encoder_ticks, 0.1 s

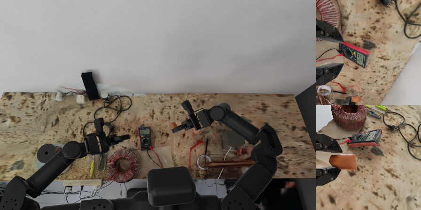R joints -86 -52 89 -97 -126 61 -15, 426 -92 166, 2 53 -85, 51 -74 -45, 33. L joints -92 94 -99 -132 152 31 37, 358 211 214, 35 -49 -80, 13 -82 56, 50. Camera 52 50 1257, 45 -3 -89, -1 -100 2
1068,1454,3057,946,615,2744,1879,33,1007,3114,926,549,3772,2406,2467,50

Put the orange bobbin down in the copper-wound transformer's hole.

1091,1516,3041,921,657,2703,1924,0,1008,3107,918,502,3786,2333,2442,47
